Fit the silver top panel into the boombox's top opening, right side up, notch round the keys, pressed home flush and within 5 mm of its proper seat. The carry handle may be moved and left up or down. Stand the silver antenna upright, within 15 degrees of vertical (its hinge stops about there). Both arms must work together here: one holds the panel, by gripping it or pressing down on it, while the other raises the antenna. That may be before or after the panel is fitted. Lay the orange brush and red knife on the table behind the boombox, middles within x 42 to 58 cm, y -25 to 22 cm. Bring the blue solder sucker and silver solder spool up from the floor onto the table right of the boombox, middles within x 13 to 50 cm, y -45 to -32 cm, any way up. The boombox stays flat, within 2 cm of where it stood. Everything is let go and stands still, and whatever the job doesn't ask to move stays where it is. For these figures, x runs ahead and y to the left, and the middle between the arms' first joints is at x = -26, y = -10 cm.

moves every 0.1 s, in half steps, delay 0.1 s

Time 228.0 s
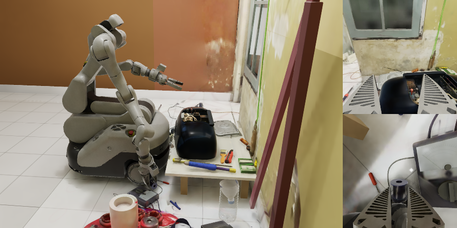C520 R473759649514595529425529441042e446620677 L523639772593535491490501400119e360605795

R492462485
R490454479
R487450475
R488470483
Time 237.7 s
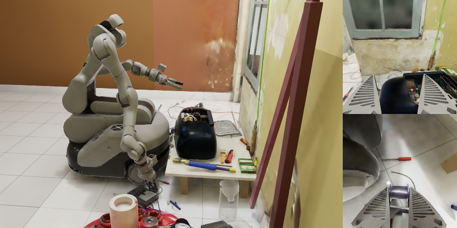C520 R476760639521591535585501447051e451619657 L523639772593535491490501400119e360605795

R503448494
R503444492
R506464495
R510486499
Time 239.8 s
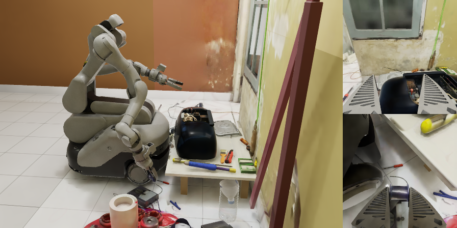C520 R476736635529590531572500431051e464608662 L523639772593535491490501400119e360605795

R529412487500534496490e566424493
R531414489500534496490e563418487
R539412484500534496490
R545426485500534496490
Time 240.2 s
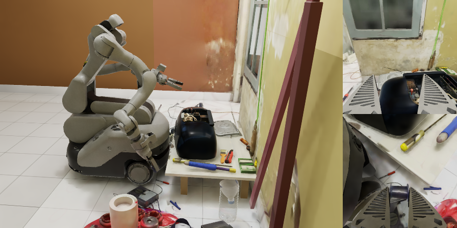C520 R480720634538590524553500415051e475594663 L523639772593535491490501400119e360605795

R551440491502534496490
R566460495502532498490e534428517
R578476496500530498490e530428521
R590488498502528498490
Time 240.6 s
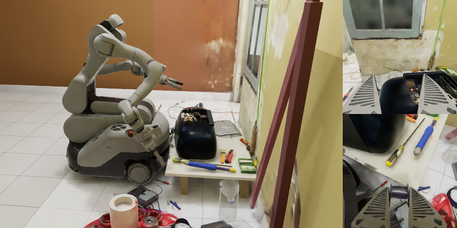C520 R492712633544589515533499406051e482582666 L523639772593535491490501400119e360605795

R593496500502528498490
R579514504502520498490
R559526508502512500490
R533536505502506500490e502500478
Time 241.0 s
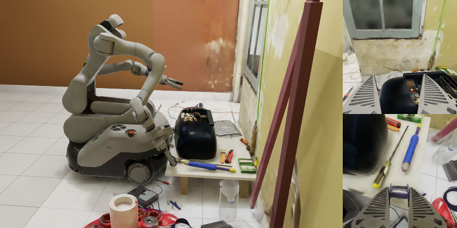C520 R507714633547588508518499402051e484574668 L523639772593535491490501400119e360605795

R516538502e501508468
R508522495
R500510498
R494506503
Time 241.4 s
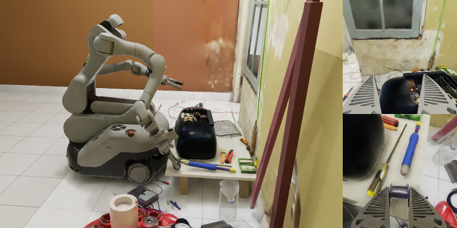C520 R510718633548587508517500402051e484575665 L523639772593535491490501400119e360605795

R492504501
R492504501
R496502500
R496502502
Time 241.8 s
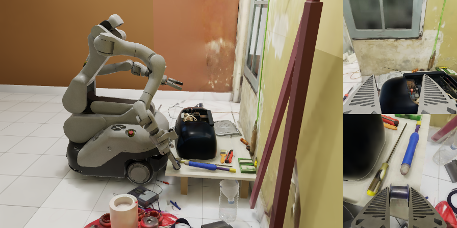C520 R509719633547588508518500402051e484575665 L523639772593535491490501400119e360605795

R496502502
R496502502
R496502500
R496502500
R496502500
R496502500
R496502500
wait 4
R500500500500500500522
R500500500500500500522
R500502500500500500521
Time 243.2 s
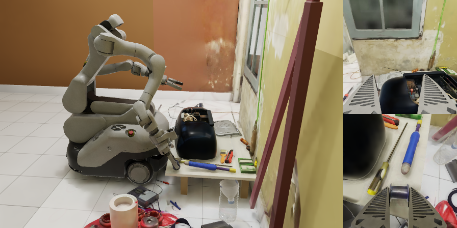C520 R509719633547588508518500402068e485575665 L523639772593535491490501400119e360605795

Re502492484
R488476497e508472479
R483442490
R478426484500502498500
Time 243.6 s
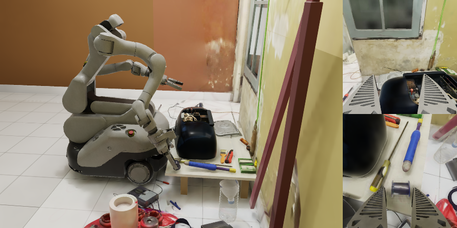C520 R505715634546588509518501402071e485571662 L523639772593535491490501400119e360605795

R480422482500504498500
R483416472498508496500e511432471
R484410467500510496500e508426465
R488404461500512496495
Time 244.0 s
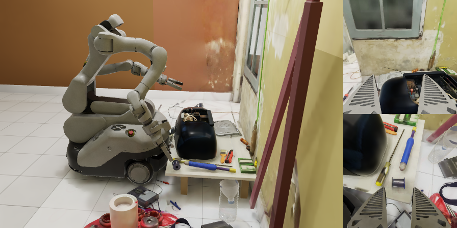C520 R500700630547588508514501401071e487561659 L523639772593535491490501400119e360605795

R490404459500512496495
R499438470498508496500
R506474483
R507492493
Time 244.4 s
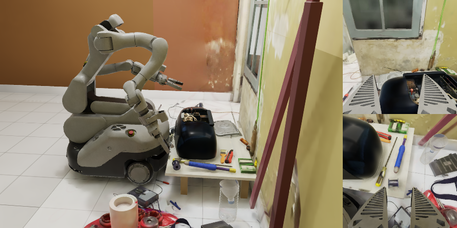C520 R497689626548587505509501400066e488551655 L523639772593535491490501400119e360605795

R506494495
R506496495
R506496495
R506496495
R506496495
R506496495
R504498498
hold
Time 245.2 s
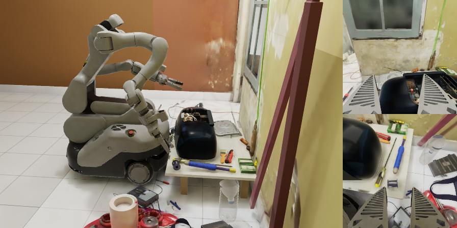C520 R498688625549587504509500400066e488551655 L523639772593535491490501400119e360605795

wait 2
R503502494e500502500
R512506477e500506500
R519514450498500502500e500512502
R527520433499498506500e501518506
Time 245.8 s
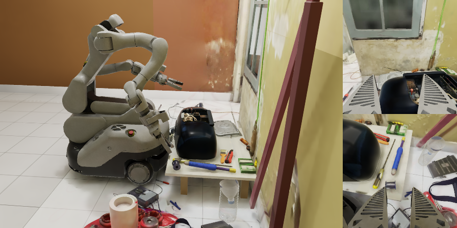C520 R501689620549587503509499400066e488552656 L523639772593535491490501400119e360605795

R537522430499494508500e501524510
R547520431499490510500e499530512
R554516436501488514500e500534516
R559512448502486516500e498536518
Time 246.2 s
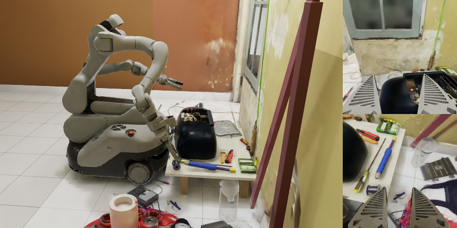C520 R512690603544590504514498401066e488557657 L523639772593535491490501400119e360605795

R561508467500482518500e498536520
R557504488500480522500e497534524
R553504506501480524500e497534526
R545506523501480524500e495534527
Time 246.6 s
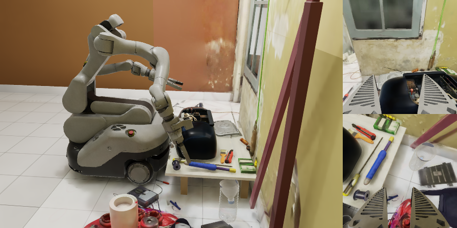C520 R526688597532594508527499404066e487562662 L523639772593535491490501400119e360605795

R532508533498482522500e495530525
R520510536498486520500e494524523
R512508533500490516500e496520517
R502508522499494512500e497514510
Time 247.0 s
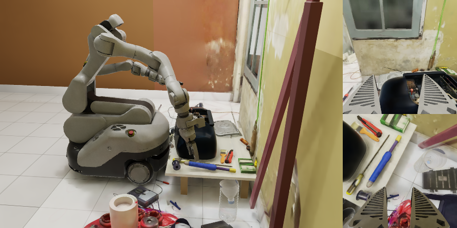C520 R532688602520598510537502407066e487566665 L523639772593535491490501400119e360605795

R495508509499498506500e498506504
R494504503
R494502499
R494502499
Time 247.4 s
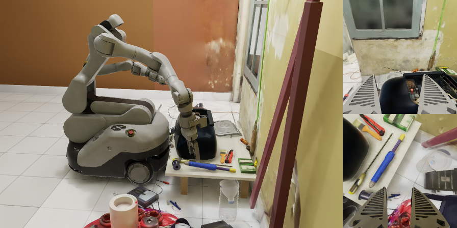C520 R532688604518598510538502407066e486568667 L523639772593535491490501400119e360605795

R494502499
R494502499
R496502500
hold
R498502498e500502498
R499506494500502498500e498510498
R503512488500504496500e496520498
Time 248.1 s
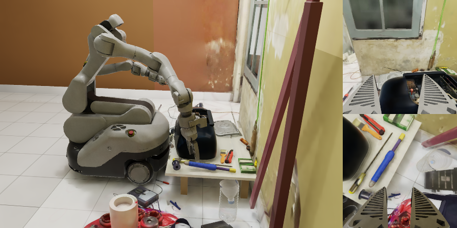C520 R532689604518598509537502407066e486569667 L523639772593535491490501400119e360605795

R506516477497504492500e492530499
R503522472497506490500e490540499
R503524468495508488500e486550501
R502526464495508486500e480558504
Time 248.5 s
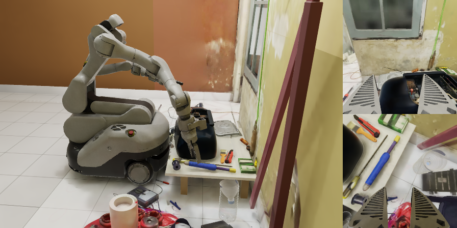C520 R535692599526596507534497406066e484576667 L523639772593535491490501400119e360605795

R502530464494508485500e476564503
R500530464494506483500e470568503
R502526464492504481500e464572506
R503522470492502481500e458576506
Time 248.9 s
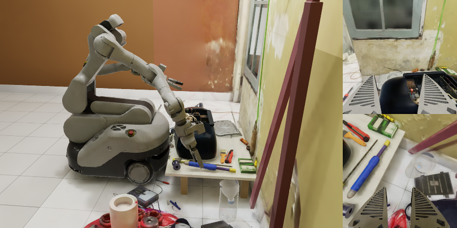C520 R539695592540592501529489405066e479588668 L523639772593535491490501400119e360605795

R502520480494500481500e454576507
R501520490496500480500e448576507
R500516498498498478500e443576508
R497514512500496478500e437574509
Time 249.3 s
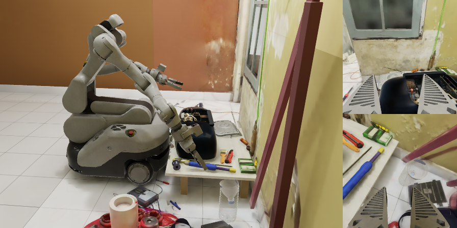C520 R543696591556583499527481406066e470602670 L523639772593535491490501400119e360605795

R496510523500492478500e433570511
R496508537502490480500e431564511
R493506547504490479500e429560514
R488504558506490481500e427554514
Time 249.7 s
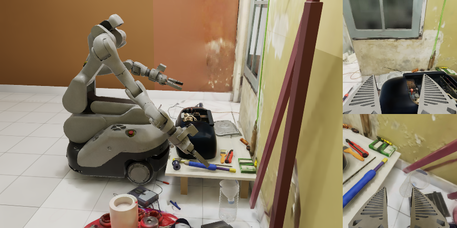C520 R546695598570572505529478407066e457614672 L523639772593535491490501400119e360605795

R485504564508488483500e427548514
R483502566510488483500e429542512
R479502567510490485500e431536511
R477500567511490487500e435530515
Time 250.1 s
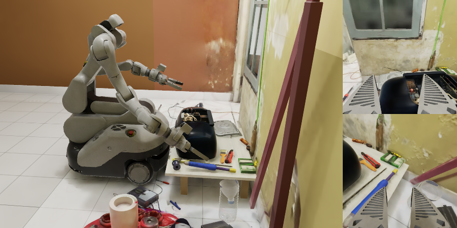C520 R546693612578560515533479408066e444622674 L523639772593535491490501400119e360605795

R476500563511492489500e443524512
R478498555509492491500e451518509
R481498546507494493500e459514508
R485498534506496495500e470510505
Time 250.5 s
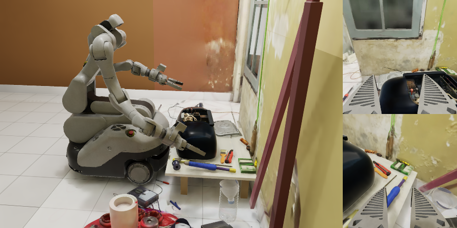C520 R542692623582553523537483409066e435626676 L523639772593535491490501400119e360605795

R490500521504496498500e482506502
R495500511e492504499
R499500506
R501500506
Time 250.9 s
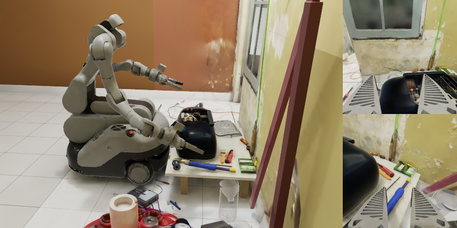C520 R541692625582552525538484409066e432627677 L523639772593535491490501400119e360605795

R501500506
R501500506
R500502504
hold
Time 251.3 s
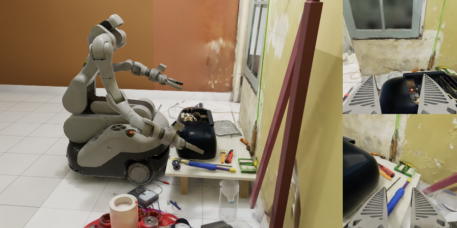C520 R541692625582552525538484409066e432627677 L523639772593535491490501400119e360605795

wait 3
L500502498e500500502
L501510494496502500500e505502510
L504520485492504503500e510504523
L508528483490506503500e518506534
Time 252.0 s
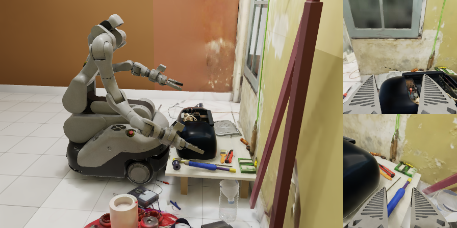C520 R541692626582552525538484409066e432627677 L523641771593536489489498401119e361605797

L510536481488508503500e525506544
L512540485486506505500e530504551
L515544492485506506500e536504557
L520546502485504508500e541502562
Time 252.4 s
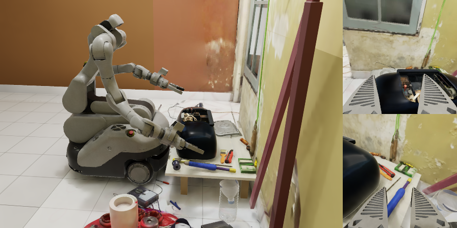C520 R541692626582552525538484409066e432627677 L525649767591538481485487402119e367606806

L526546517485502508500e547500565
L531540531483500508500e551496567
L537536546483496510500e553490567
L544528558485492510500e557488564
